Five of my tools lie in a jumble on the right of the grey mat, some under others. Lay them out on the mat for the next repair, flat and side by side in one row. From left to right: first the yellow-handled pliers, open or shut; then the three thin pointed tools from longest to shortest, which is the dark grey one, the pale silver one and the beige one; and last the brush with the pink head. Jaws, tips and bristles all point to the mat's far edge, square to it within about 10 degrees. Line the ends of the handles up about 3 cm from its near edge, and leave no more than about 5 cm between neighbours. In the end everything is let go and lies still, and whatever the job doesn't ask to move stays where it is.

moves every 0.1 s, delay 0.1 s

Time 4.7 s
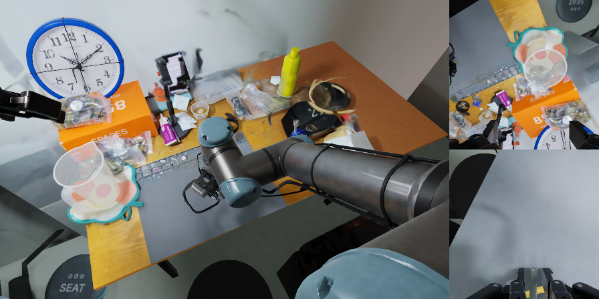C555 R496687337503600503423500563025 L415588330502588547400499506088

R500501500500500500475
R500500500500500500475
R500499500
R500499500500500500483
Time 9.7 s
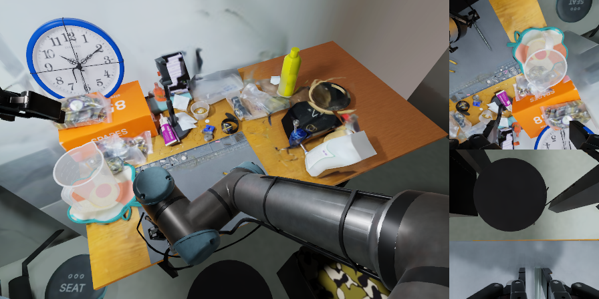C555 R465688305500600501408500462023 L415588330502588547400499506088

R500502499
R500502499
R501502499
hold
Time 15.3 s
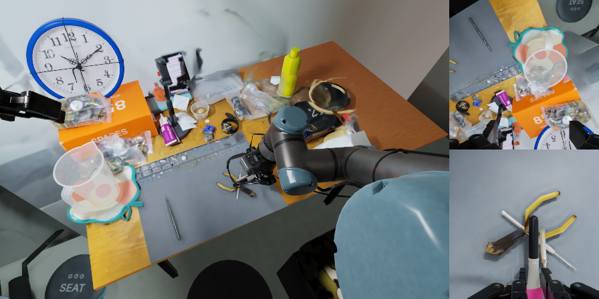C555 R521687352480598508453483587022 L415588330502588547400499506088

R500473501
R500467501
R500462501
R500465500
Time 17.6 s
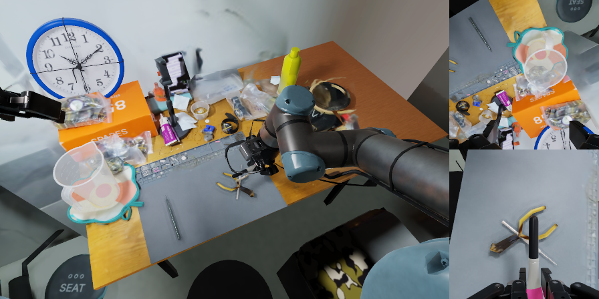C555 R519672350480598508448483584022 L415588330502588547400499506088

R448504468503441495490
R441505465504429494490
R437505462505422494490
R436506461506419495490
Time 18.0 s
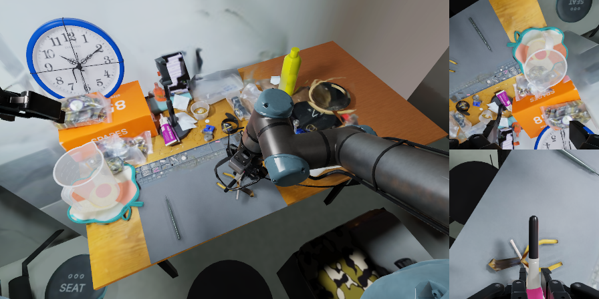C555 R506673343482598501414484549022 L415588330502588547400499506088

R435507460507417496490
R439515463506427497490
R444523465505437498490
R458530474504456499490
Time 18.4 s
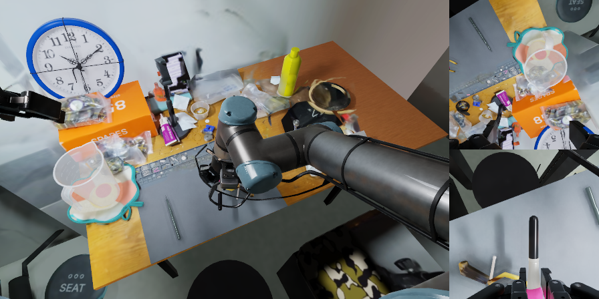C555 R491675334486599496402486486022 L415588330502588547400499506088

R471534482502472499490
R483532489501485500490
R491530493500492500490
R495524495500496500490
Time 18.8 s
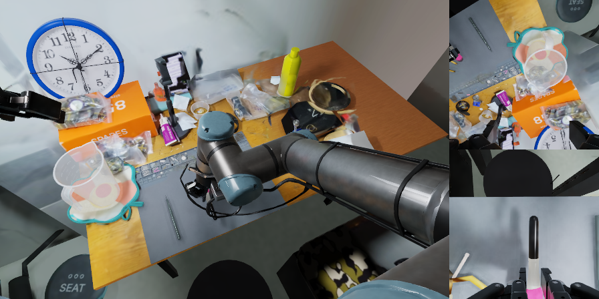C555 R484682330488599495408487464022 L415588330502588547400499506088

R497520497
R498515497
R499512498
R500508498500500500514
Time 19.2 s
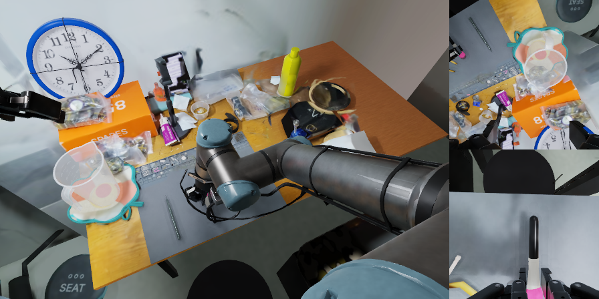C555 R484686330488599495408487462022 L415588330502588547400499506088

R500506498500500500512
R500504498500500499512
R500503498500500499512
R500503498500500499512
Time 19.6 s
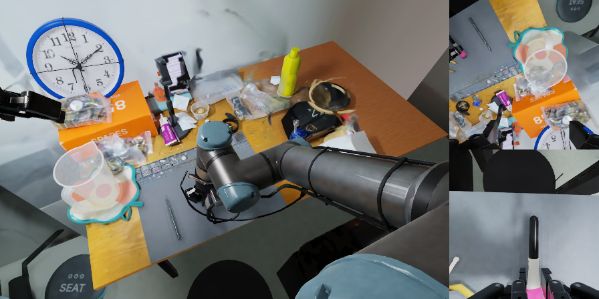C555 R484687330488599495408487462034 L415588330502588547400499506088

R500503499
R500502499
R500502499
R499502499
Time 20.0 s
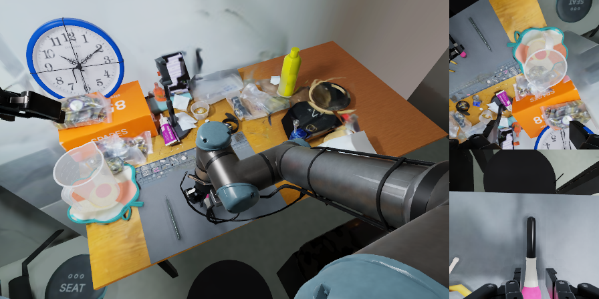C555 R484688330488599495408487462033 L415588330502588547400499506088

R499502499
R499502499
R500502499
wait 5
R500493499
R500484499
R503465501498507500500
R506447505498514500500
R521446514495534501489
R536450524492551501489
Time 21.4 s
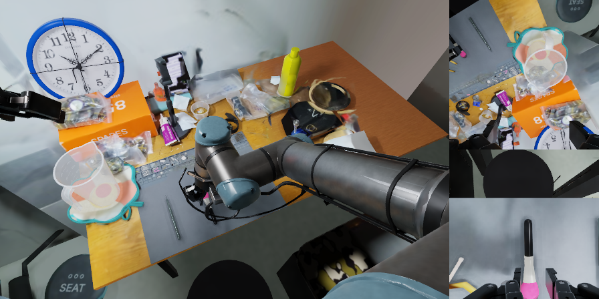C555 R485680330488599495406487469033 L415588330502588547400499506088

R550464532490565503489
R560476538489574504490
R565486541489578506494
R567492541490580507500
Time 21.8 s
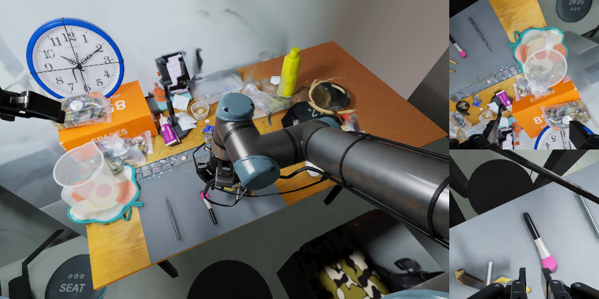C555 R497672338483598494404485523022 L415588330502588547400499506088

R561495537492570507500
R553496533494559507500
R542497526496542505500
R533498521498529504500
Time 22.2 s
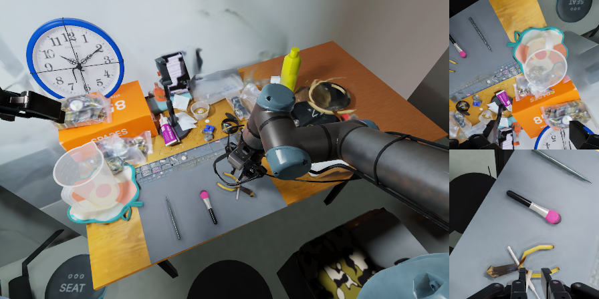C555 R511671346476597500432483572022 L415588330502588547400499506088

R524498515499517502500
R517498511499510501500
R511498507500505501500
R507498505
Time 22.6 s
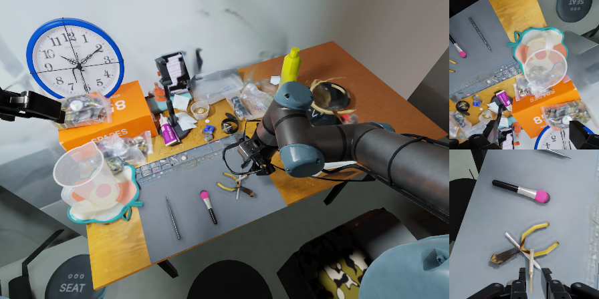C555 R516671349474597502443483581022 L415588330502588547400499506088

R504498503
R502498502
R501498502
R501498501
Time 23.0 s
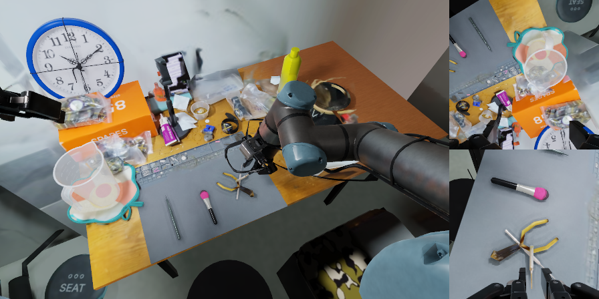C555 R517670350474596503444483581022 L415588330502588547400499506088

R501498501
R501498501
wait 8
R497510500
R495519501
R491532501
R488544500
R488544500
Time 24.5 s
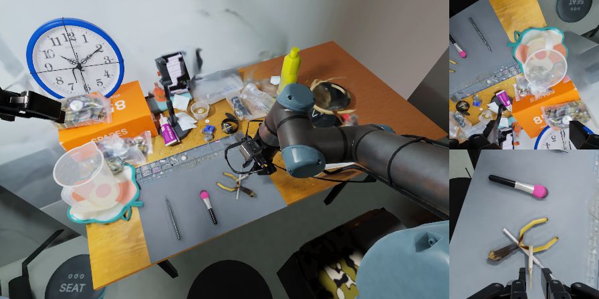C555 R516675351474596503444482581022 L415588330502588547400499506088

R489541500
R491533500
R493526499
R495520499
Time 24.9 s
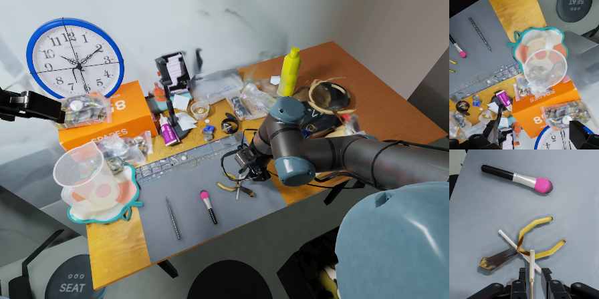C555 R514684351474596503444482581022 L415588330502588547400499506088

R496515499
R497510499
R498507499
R499504499500500499478
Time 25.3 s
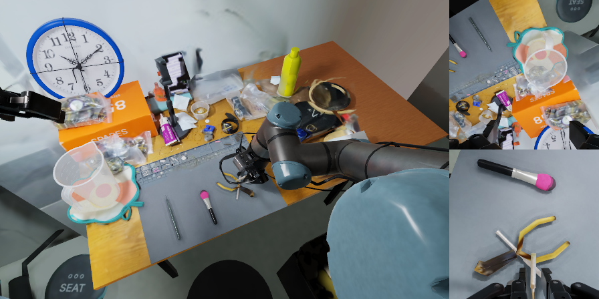C555 R513687351474596503444482581022 L415588330502588547400499506088

R499503499500500499478
R499502499500500499478
R499501499
R499501499500500500486
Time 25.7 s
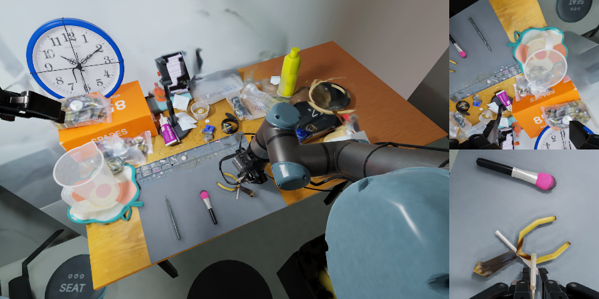C555 R513687351474597503444483581006 L415588330502588547400499506088

R499501499500500500495
R500496499500500500495
R500493499499500500494
R500483499
R500474500
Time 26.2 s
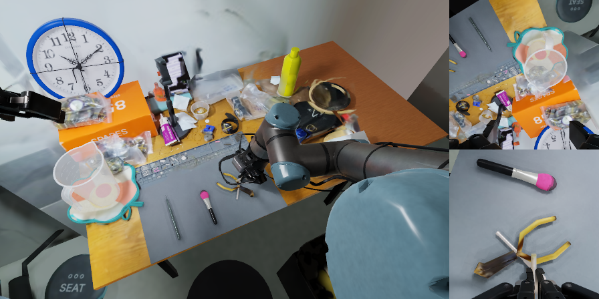C555 R513686350474597503444483581006 L415588330502588547400499506088

R500467501
R500463501
R500466500
R500470500
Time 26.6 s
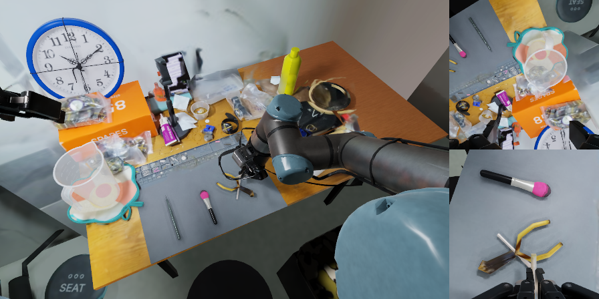C555 R513679351474597502444484581006 L415588330502588547400499506088

R500476500
R500482500
R500488500
R500492500
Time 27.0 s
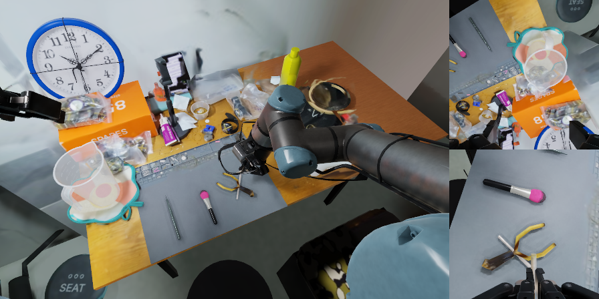C555 R513674350474597502444484581006 L415588330502588547400499506088

R500495500
R500497501
hold
hold
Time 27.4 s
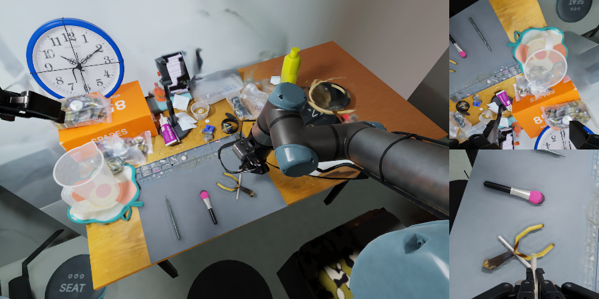C555 R513672351474597502444483581006 L415588330502588547400499506088

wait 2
R496500496501499500495
R492500492
R484501483502489499494
R476502474502481498494
R465503462504463496494
R455504451506447495494
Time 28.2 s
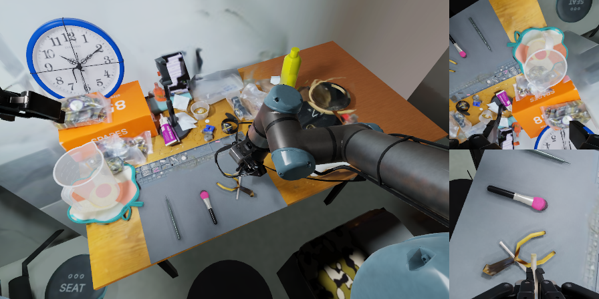C555 R509672347475597501436483575006 L415588330502588547400499506088

R448505443509434495494
R443505437510426495495
R441506434512421497495
R439507433513419498495
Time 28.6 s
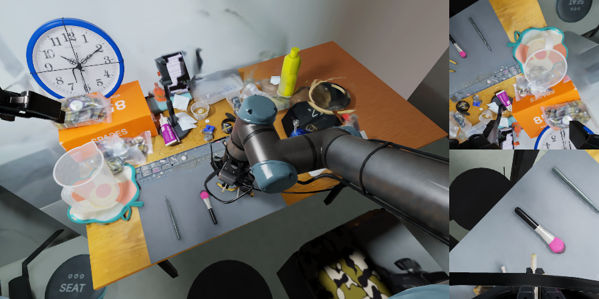C555 R496673333480598496406482529006 L415588330502588547400499506088

R445515439511431500495
R451523446509443500495
R465529460506462501495
R476534472503477500495
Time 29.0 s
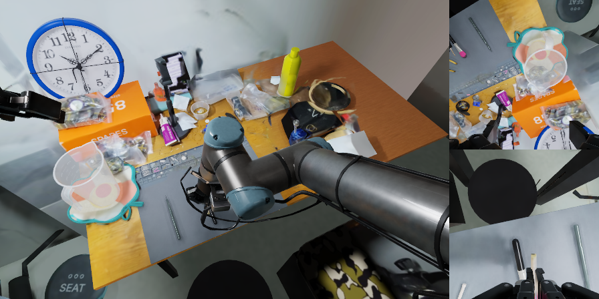C555 R483677319483598495405482473006 L415588330502588547400499506088

R487532483502487500495
R493529491501494500495
R497523495500497500495
R499519497
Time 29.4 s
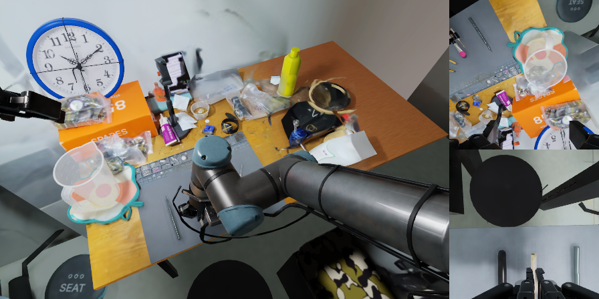C555 R480684316483598495409482463006 L415588330502588547400499506088

R500514498
R500511498
R500508498500500500514
R500506499500500500512
